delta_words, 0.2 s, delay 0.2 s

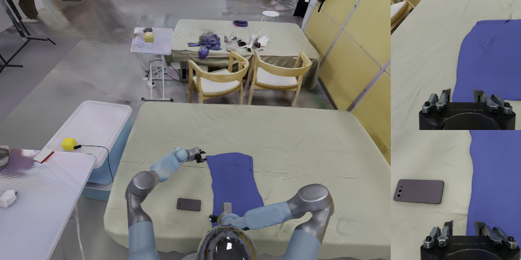R 123 1189 403, -17 89 41, 98 18 3, 39. L 90 1165 804, 57 68 46, 28 36 -89, 42. Camera 1269, 1 74 67, 100 -2 0

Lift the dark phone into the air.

R right 32 up 64 away 39 tipaway 9 cw 1 tipleft 24 open 21 L left 60 up 7 near 99 tipnear 6 cw 7 open 25
